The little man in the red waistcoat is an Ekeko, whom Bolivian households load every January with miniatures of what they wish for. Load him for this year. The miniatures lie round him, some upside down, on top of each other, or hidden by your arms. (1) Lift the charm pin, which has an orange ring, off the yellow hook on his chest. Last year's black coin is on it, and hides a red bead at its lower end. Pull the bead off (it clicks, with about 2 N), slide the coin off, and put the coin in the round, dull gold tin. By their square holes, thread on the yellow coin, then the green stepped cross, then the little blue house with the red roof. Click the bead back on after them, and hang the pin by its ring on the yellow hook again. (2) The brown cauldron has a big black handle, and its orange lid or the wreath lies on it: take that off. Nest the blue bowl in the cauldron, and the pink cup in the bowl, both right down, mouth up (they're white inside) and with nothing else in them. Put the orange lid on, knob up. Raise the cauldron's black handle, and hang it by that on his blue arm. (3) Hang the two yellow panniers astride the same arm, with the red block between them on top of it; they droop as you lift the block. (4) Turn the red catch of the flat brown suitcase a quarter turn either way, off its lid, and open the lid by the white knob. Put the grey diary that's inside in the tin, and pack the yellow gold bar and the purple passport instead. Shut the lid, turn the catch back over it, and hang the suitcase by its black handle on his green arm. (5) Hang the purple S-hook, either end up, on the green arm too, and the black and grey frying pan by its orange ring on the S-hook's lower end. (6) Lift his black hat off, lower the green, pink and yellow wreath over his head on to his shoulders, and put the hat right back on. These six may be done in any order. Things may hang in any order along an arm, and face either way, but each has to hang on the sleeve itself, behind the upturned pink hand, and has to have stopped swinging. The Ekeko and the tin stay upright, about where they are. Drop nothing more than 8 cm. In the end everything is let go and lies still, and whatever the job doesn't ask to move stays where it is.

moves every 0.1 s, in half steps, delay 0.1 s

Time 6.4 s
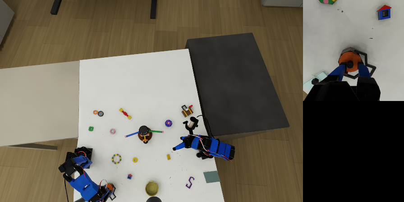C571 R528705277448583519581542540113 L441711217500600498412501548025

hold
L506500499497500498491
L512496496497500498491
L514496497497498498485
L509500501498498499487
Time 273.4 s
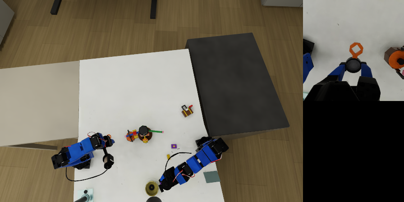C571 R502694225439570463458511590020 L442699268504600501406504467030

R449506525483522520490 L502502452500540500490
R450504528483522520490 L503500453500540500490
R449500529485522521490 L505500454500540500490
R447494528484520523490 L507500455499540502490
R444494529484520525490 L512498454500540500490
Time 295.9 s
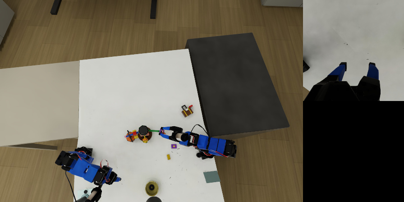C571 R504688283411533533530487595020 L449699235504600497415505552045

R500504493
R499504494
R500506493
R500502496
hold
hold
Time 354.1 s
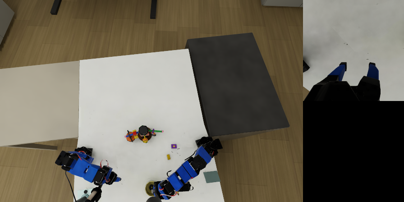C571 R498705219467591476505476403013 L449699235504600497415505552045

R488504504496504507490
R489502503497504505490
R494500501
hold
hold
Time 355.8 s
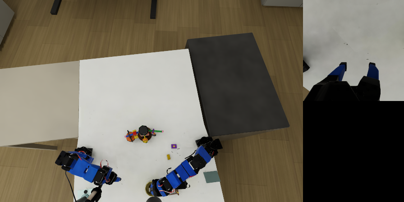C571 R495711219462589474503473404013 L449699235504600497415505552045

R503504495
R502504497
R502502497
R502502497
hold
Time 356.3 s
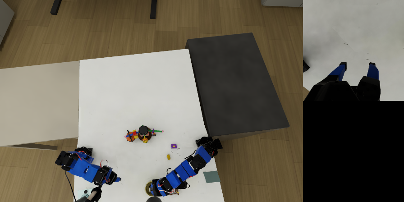C571 R496712219462589474503473404013 L449699235504600497415505552045

R501502498500500500514
R501500498500500500505
hold
hold
hold
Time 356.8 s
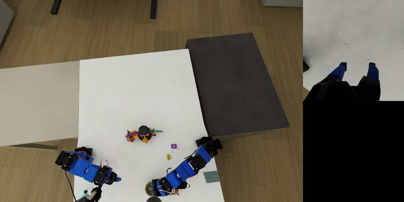C571 R495712219462589474503473404019 L449699235504600497415505552045

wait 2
R499474497499500502500
R495448497497500505500
R495456497
R497470498
R500486500
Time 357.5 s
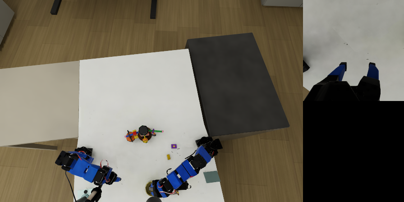C571 R496707219463589474504474404018 L449699235504600497415505552045

R500492500
hold
hold
R498494499
R500496500
hold
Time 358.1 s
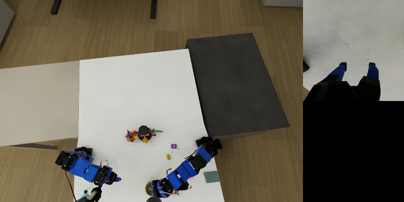C571 R496706219462589474504473404018 L449699235504600497415505552045

hold
hold
hold
R501504517509488501519
R502506534518474504519
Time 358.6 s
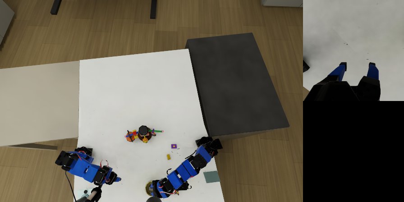C571 R496705219462589474506474404021 L449699235504600497415505552045

R504506540520470505513
R503506537517472506500
R505502534517472506500
R505502534518472504500
R505502534518470504500
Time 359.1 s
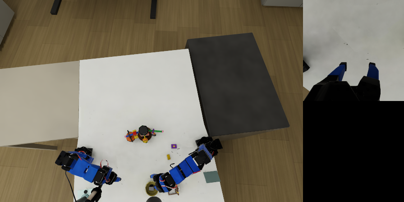C571 R498706228465591478539493408037 L449699235504600497415505552045

R508502533518470504500
R508502533516472505500
R508502533517472503500
R509504531517470503500
R509502531517470503500
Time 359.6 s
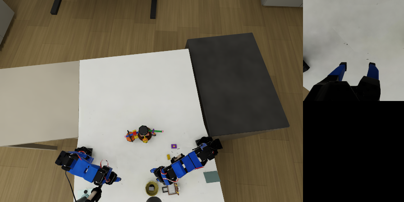C571 R500706235466592482563508422037 L449699235504600497415505552045

R512502531517470503500
R512502531517470503500
R513502529516470501500
R514504530517470499500
R514502530517468499500
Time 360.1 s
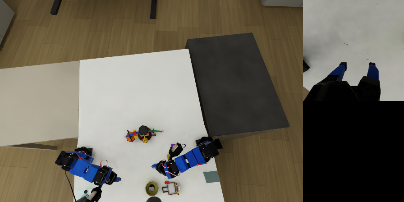C571 R503705242468594486583520447037 L449699235504600497415505552045

R517504529515470498500
R517504529514470500500
R517504529515468498500
R516502527515470498500
R519502526514470497500
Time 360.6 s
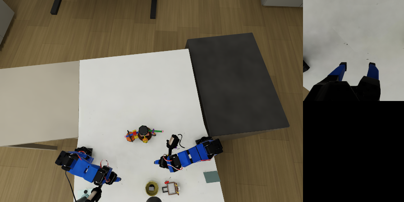C571 R506705249471595490594526479037 L449699235504600497415505552045

R518502528513468498500
R519502526514468497500
R520504524514468497500
R519502523513468498500
R520502524512468496500
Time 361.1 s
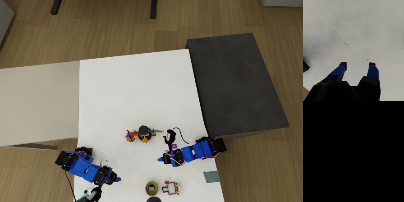C571 R510705255475597494595526517037 L449699235504600497415505552045

R521502523512468496500
R522504521512468496500
R522504521510468495500
R522502521510468495500
R522502521510468495500
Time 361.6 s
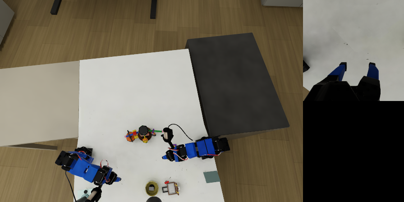C571 R514705259478598497586521547037 L449699235504600497415505552045

R523502519510468495500
R524502518510468495500
R523502516509468494500
R522504518509468494500
R516502517508468495500
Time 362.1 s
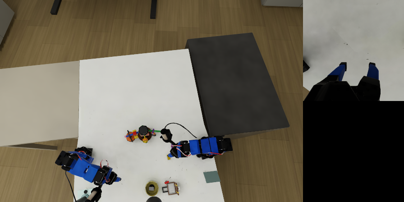C571 R518704263482598500566512574037 L449699235504600497415505552045

R509502515508466495500
R508502514508466495500
R508502514506468494500
R506502513506466494500
R506502513506466494500
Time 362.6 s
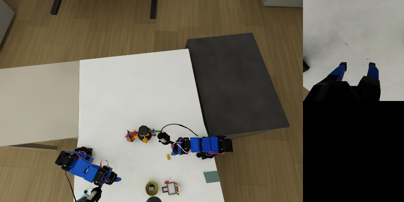C571 R520705265485599501538505592037 L449699235504600497415505552045

R505502515504466493500
R503502514504466493500
R505502515503468495500
R506502513503466495500
R502502508502482497500
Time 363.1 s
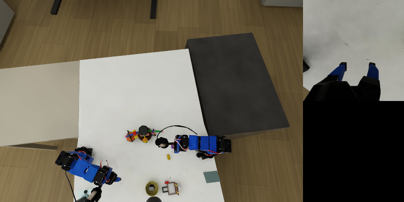C571 R521705267490599502505499600037 L449699235504600497415505552045

R501502506
hold
hold
hold
R501522503
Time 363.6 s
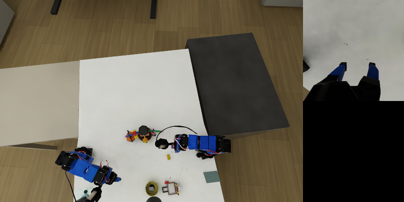C571 R521706268491600502500498600037 L449699235504600497415505552045

R503542502
R507532500
R506526499
R501528498
R503528499
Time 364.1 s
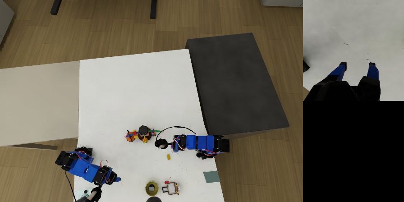C571 R520712268489599502500498600037 L449699235504600497415505552045

R501522498
R504514498
R503510499
R503514499
R503516499
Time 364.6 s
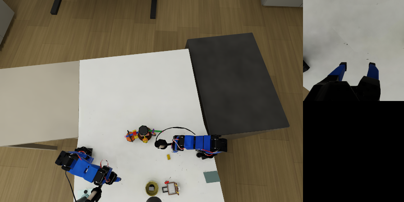C571 R520717268489599502500498600037 L449699235504600497415505552045

R503516499
R503514499
R506508499
R503504499
hold
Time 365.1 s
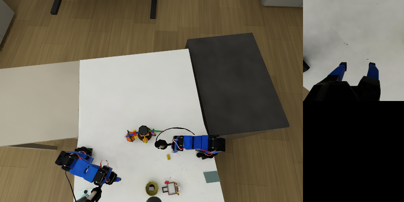C571 R520719268489599502500498600037 L449699235504600497415505552045

hold
R501500498499500497491
R500500500500500500491
R502502501500500500483
R503502499499500497483
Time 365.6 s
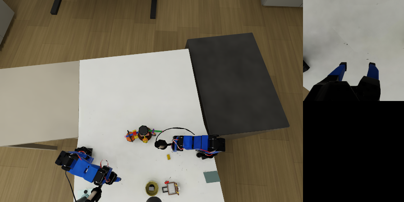C571 R520719268489599502500498600026 L449699235504600497415505552045

R503502499499500497483
R503502499499500497486
R503502499499500497491
R503502499500500500491
R500500500500500500491
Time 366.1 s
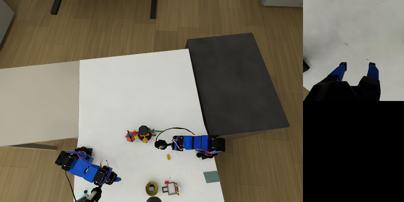C571 R520719268489599502500498600020 L449699235504600497415505552045

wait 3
R497488501
R494474501501500503490
R492456502500500507490
R492446502502500508490
R488460500502498508490
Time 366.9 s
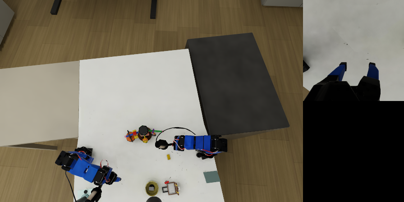C571 R522715268494600501500499600020 L449699235504600497415505552045

R489478498500496507490
R492488497501498506490
R493490500500500507490
R493492500501500506490
R493492500
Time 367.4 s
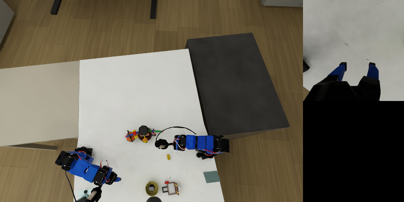C571 R522712268493600501500499600020 L449699235504600497415505552045

R493492500
R493494500501498506490
R494496501
R497496501
hold
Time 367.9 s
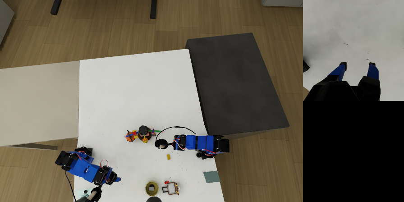C571 R521711268492600502500498600020 L449699235504600497415505552045

hold
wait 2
R480492478498498499490
R460482459497496498490
R459484456498496496490
R465488450498496499490
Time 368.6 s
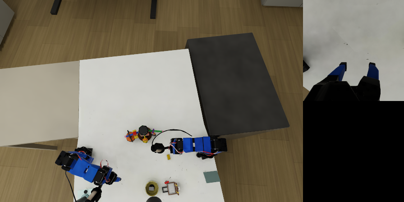C571 R516708263491600501496499600020 L449699235504600497415505552045

R466492441498496499490
R467492439498496496490
R479494461
R489498458499498502490
R493502439498498499490
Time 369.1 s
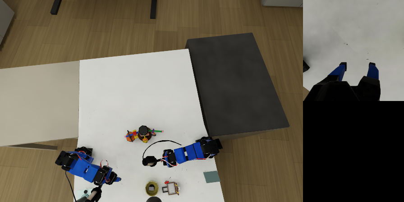C571 R508705250491600499492501600020 L449699235504600497415505552045

R492500429499494497490
R492500455
R504502455498498499490
R513506437499498497490
R517506428499494497490
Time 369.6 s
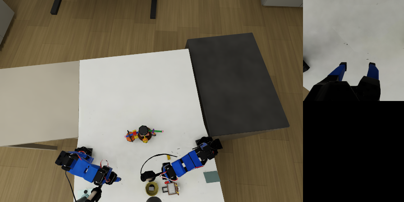C571 R507705235492600497489502599020 L449699235504600497415505552045

R510504457
R514508462498498499490
R522514457
R523514455499496497490
R516510463
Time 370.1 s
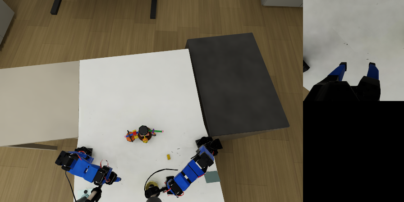C571 R512708221494600496484503599020 L449699235504600497415505552045

R515508469
R509506485
R507512493502500497490
R506518494
R506518494
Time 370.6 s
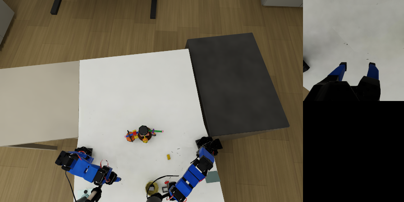C571 R514710217495600496483503599020 L449699235504600497415505552045

R506518494
R507518493
R508520495
R507516497
R506510499
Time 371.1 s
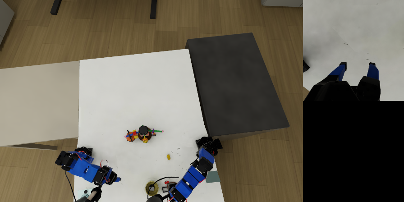C571 R514712215493600495483504598020 L449699235504600497415505552045

R504506498
R503506499
R503506499
R503506499
R503504499
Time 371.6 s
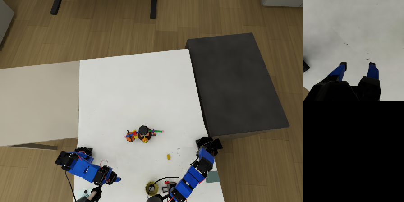C571 R514712215493600495483504599020 L449699235504600497415505552045

R503504499
hold
hold
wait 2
R502504501501498498490
R503508499501496498490
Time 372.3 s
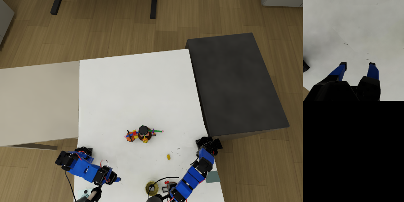C571 R514713215494600495484504599020 L449699235504600497415505552045

R503512499
R502514501
R500510500
hold
hold
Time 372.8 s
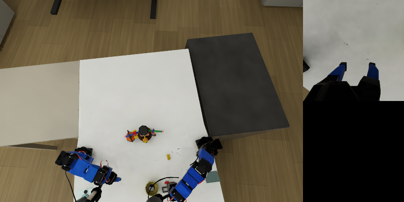C571 R515716215495600496483503599020 L449699235504600497415505552045

hold
hold
R500498500500498500514
R500498500500500500507
hold
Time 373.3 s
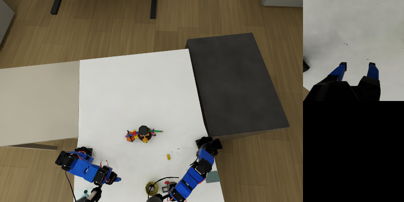C571 R515716215495600496483503599025 L449699235504600497415505552045

hold
hold
hold
R493478503499502502500
R491458506498504503500
R484462511497516501500
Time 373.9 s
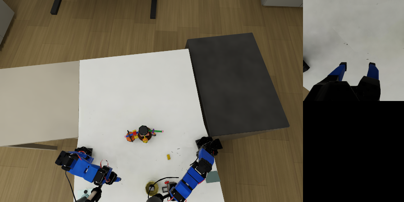C571 R515713215496600498483502599027 L449699235504600497415505552045

R481474516501526498500
R477484526499536497500
R476490527498538499500
R480496532499538497500
R482498533498538499500
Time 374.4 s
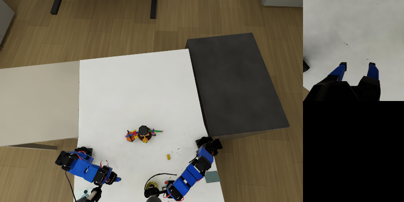C571 R511709220495600497506503600027 L449699235504600497415505552045

R486502538499538497500
R489502540499540497500
R491500541498540499500
R492500540498540499500
R493500538499540497500
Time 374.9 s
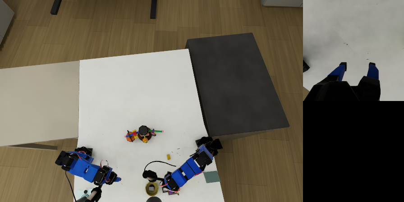C571 R508709231496600499542503591027 L449699235504600497415505552045

R495500539499540497500
R496500540498540499500
R499500539498538499500
R502500539499540497500
R502502539499540497500
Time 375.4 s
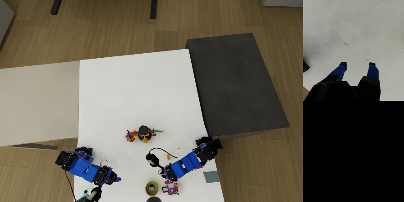C571 R509709240498600499568502574027 L449699235504600497415505552045

R506502539500540500500
R511502540500540500500
R511502535499536497500
R510504530501530498500
R509502524500524500500
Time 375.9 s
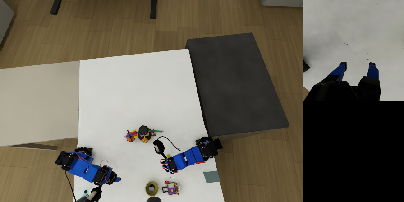C571 R512709249499600500587501549027 L449699235504600497415505552045

R507502516500516500500
R503500514499514502500
R504500517499518502500
R506502518500520500500
R504502517500518500500
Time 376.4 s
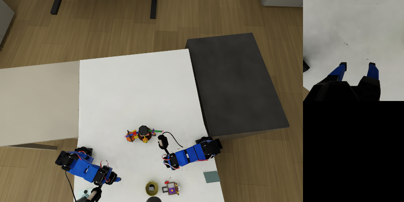C571 R514709253500600500594500535027 L449699235504600497415505552045

R504502517500518500500
R504502512500514500500
R501500506500506500500
R498498503
R498500503
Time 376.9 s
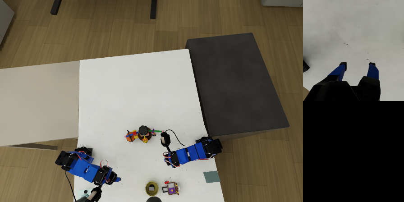C571 R515710255500600500596500529027 L449699235504600497415505552045

R500500504
R500500504
R500500504
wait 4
R500516500
R502530501501498498500
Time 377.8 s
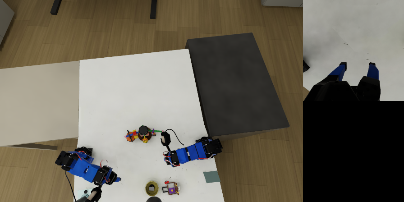C571 R514710255498600499596502528027 L449699235504600497415505552045

R504530500
R504526500
R504522500
R504518500
R503516499
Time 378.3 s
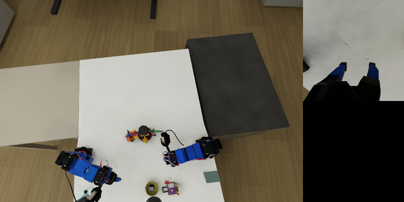C571 R515716255498600499596502528027 L449699235504600497415505552045

R503516499
R503516502
R503514502
R502508501
R503504499
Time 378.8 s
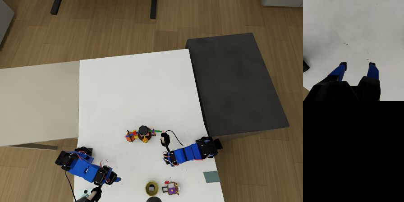C571 R515719255499600499596501527027 L449699235504600497415505552045

hold
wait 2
R502502501501496498491
R502502501501498498491
R503502499501498498484
R503502499501498498486
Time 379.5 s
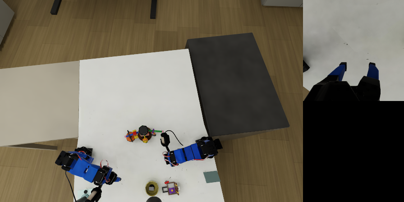C571 R514719255498600499596502527015 L449699235504600497415505552045

R503500499501498498489
R501500498501498498490
R502502501501500498494
R500500500500500500494
R500500500500500500494
